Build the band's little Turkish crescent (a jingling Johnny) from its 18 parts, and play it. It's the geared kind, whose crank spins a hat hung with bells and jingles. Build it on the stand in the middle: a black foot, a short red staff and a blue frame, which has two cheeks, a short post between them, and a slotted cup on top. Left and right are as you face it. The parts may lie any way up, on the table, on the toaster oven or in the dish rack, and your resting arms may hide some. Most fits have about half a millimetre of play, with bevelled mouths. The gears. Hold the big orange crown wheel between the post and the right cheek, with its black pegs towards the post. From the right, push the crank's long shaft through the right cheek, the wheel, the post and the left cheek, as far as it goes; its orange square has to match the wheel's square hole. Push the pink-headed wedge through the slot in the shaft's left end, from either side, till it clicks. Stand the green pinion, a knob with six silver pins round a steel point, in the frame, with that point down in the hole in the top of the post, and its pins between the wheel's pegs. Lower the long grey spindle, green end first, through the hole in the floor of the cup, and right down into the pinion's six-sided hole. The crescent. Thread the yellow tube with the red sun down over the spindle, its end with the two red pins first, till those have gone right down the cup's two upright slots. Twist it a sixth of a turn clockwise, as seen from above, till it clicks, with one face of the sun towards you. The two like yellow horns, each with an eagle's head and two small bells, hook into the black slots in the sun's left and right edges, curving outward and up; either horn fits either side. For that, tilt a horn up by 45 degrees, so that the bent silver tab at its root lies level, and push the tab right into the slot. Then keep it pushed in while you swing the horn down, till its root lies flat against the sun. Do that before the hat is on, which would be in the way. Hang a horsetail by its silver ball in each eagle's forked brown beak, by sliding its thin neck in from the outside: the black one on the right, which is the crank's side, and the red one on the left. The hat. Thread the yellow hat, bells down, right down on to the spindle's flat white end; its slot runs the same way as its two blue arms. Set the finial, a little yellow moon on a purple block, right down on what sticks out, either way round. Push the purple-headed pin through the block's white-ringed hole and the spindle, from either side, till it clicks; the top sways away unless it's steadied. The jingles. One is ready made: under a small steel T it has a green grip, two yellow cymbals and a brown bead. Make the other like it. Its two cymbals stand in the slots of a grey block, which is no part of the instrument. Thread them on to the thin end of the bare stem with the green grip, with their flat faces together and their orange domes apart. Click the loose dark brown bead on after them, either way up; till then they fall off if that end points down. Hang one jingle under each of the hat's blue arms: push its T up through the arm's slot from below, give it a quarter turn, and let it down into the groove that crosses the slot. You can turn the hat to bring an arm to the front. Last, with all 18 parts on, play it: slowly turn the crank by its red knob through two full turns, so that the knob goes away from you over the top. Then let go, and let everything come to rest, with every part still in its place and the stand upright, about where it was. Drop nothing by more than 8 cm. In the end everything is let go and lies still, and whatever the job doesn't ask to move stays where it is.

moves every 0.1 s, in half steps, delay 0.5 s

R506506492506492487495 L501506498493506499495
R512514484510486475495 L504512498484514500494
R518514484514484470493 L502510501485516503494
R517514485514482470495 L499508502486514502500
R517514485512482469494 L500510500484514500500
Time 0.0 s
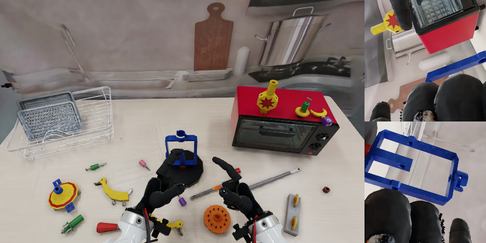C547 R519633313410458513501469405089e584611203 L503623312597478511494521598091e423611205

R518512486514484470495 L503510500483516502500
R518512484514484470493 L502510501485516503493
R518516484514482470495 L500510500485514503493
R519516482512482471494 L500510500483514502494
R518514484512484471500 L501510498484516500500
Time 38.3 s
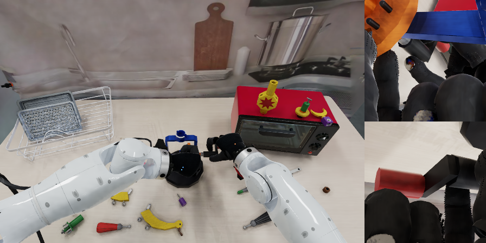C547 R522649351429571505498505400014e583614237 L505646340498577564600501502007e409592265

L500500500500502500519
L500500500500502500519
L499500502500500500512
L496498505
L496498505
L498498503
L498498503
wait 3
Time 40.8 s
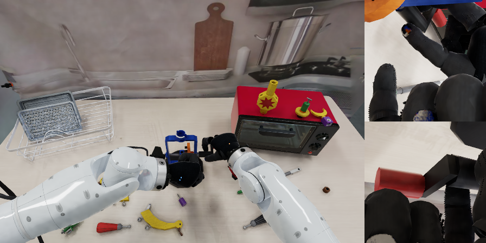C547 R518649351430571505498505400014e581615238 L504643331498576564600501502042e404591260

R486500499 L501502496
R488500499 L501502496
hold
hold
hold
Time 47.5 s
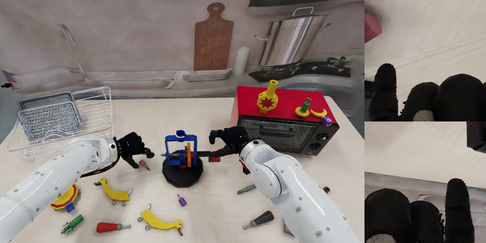C547 R525640350430571505498505400031e587613237 L458667355504600498565499576041e408595259

L500518497
L498516499
L498510499499500502461
L500504500499500502461
L500502500499500502490
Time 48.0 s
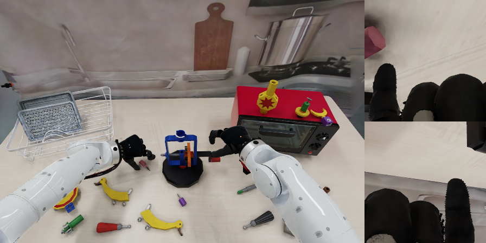C547 R525640350430571505498505400031e587613237 L458670355504600498565499576041e410595261

L501502498500502500490
L500502497500502500490
hold
hold
hold
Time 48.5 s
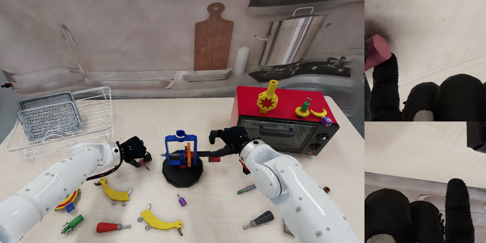C547 R525640350430571505498505400031e587613237 L458672355504600497565500576014e411596261

hold
R492472501502500504500 L498476499
R486444502505500507500 L498452499
R483430502507500508500 L501432498498500493490
R483432499507500508500 L505426494494502488490
R479438494507500508500 L501440486489504481490
R475440490507500511500 L501454480483504474490
R466452481507498511505 L499466476478502473490
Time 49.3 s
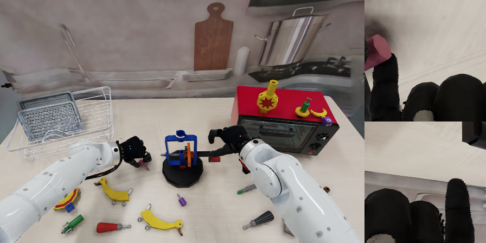C547 R523636350428570505498506400031e587613237 L457668355503600496565501576014e409595261

R461464475505498509505 L496470476477500474490
R455478467504496508500 L494476472476498476490
R450488460504496508500 L492478468475496477490
R447500458503496510500 L493484464472492478490e478484493
R445508454501494508500 L494490459472490478490e473482489
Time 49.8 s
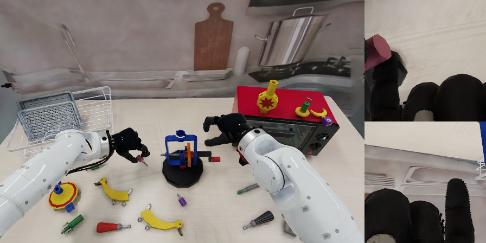C547 R518622349424564508498511401032e586613236 L459656350519597484568499573014e405592259

R449514458501494508500 L491498457472492483490
R451516462501496508500 L496496456474490482490
R459516468499496507505 L497494462472488480490
R464516471499496507505 L496492469471488482490
R472514480499496507500 L499488479472488483490e482484494
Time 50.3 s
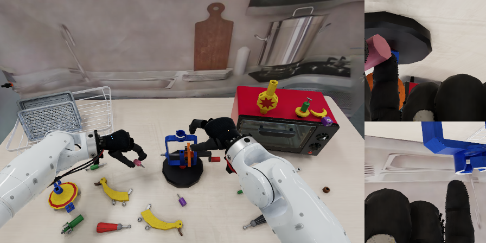C547 R506618340419558508501515401035e583615232 L459650341542583463565501576014e402590258

R474514482499496507500 L501488483471486485490e482482496
R481508488 L503486487470486486490
R485508490499498504500 L505480491470488486490
R488504496501500506500 L507478495470486489490
R490504497501500506500 L507476498471484492490
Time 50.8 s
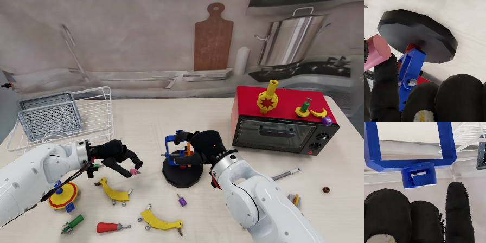C547 R495621332415552505504517401039e579617227 L458647331561560448557512581014e398589253

R491502498 L510476497469486494490
R494502501499500504500 L512478497468486492490
R496500502501498506505 L513478500469484494490
R498500503502498504505 L513478500470482496490
R501500506502500504500 L515480497468482498490
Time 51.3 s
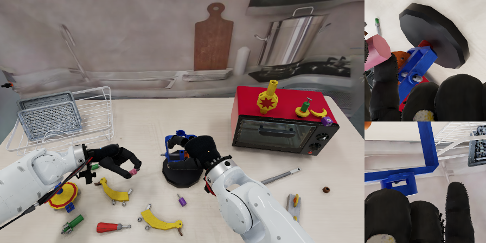C547 R492622330412548505504518402039e577617226 L459642330573538444549527583014e394586252

R501498506 L517480495470482499490
R502500504500502503500 L517482495470482502490
R502500504502500504500 L517484495470480502490
R502502504 L517486495472480503490
R502506504502500501500 L518488494472480503490
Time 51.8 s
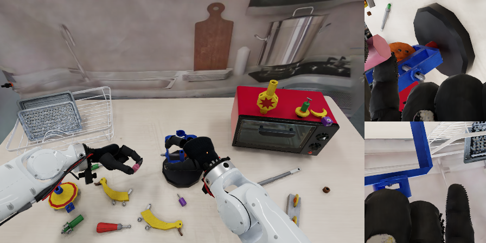C547 R490622330410544504505519402043e576618226 L463636329584516449537551577014e391582249

R499506502503500502500 L519490495472478503490
R499506502502500504500 L519494495473478505490
R497510498502498504500 L517496495473478505490
R498512496 L517498495473478505490
R497516495500498503505 L517502495474476507490
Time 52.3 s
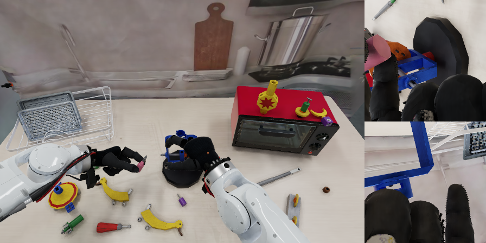C547 R490623331410543504505520402043e576618226 L467633328592505462522573565014e388579246

R495518493502498504505 L518504496474476507490
R495522493502496504500 L520508498473478505490
R495524491 L520512501475478503490
R496524492500496503500 L520516503475476503490
R495526491 L519518505475476503490
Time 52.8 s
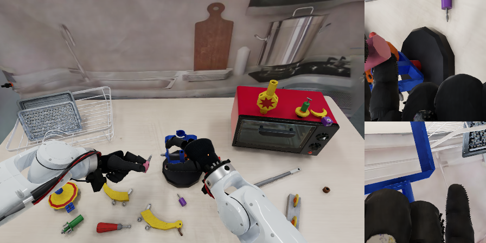C547 R490625331409540504505522403045e576618225 L471634327598503482506588547014e387579245

R495532491500496503500 L518522509474476500490
R493534489501496506500 L518526516473476499490
R493536489501496506500 L514532521474478497490
R495532491501496506500 L511530524478480495490e524516524
R496526492 L507524521482484496490e513500526
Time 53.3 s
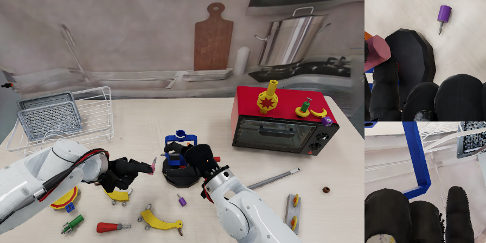C547 R489630330408538502507524403047e575618225 L476638327600505503494597523014e390584246

R497520495500496503505 L504520518488490499490
R497514495500496503505 L506518515491494498490
R498512499 L503516512491494498490
R497510498 L503510512491494498490e500484523
R497508498500498503500 L501510511494494498490e495476526
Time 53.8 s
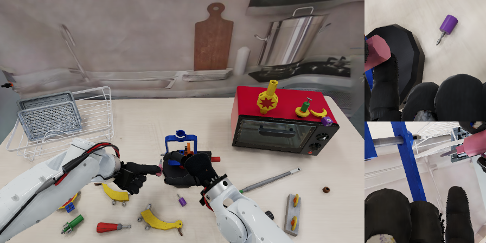C547 R488638328406534500509525404047e575618225 L480645331598504520495600501014e397590250

R498508496 L499512512496496502490
R498508496 L499514507493496499490
R497508498500498503500 L501508508494496498490
R497504498 L499504504e496484515
Le493482512
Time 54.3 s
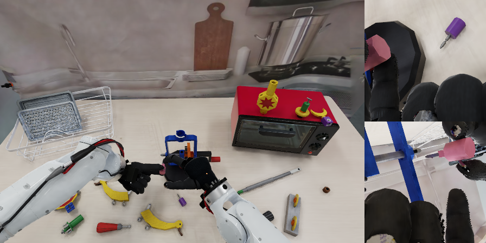C547 R488641327406534498511525404051e574618226 L481647334597503525499600493014e399590254

L495500503
hold
hold
hold
hold
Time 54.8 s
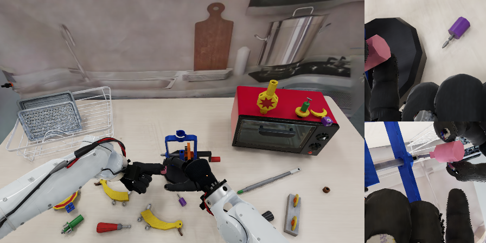C547 R488643326406533497512525404051e574618226 L482650335596503528500599489014e399588257

hold
L499500507501504498490
L500500513502506497490
L500500513501506496490
L499500507e498482516
Le496484512
hold
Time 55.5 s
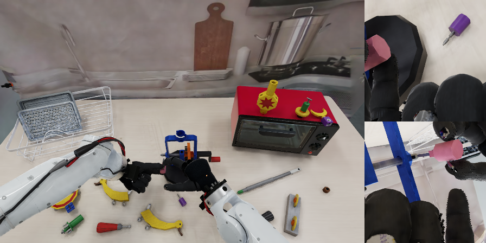C547 R488642326405532497512525404051e574618226 L481650335596503527500599490014e399587258

hold
hold
hold
hold
hold
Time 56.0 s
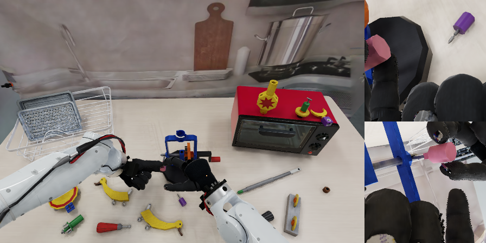C547 R488642326405532497512525404051e574618226 L481650337597501524501599490014e399585261

L500500500500500503490
L500500503
L501500506e498482516
L501502511e501478521
L496504518
L498504519
L502502517
L500502516
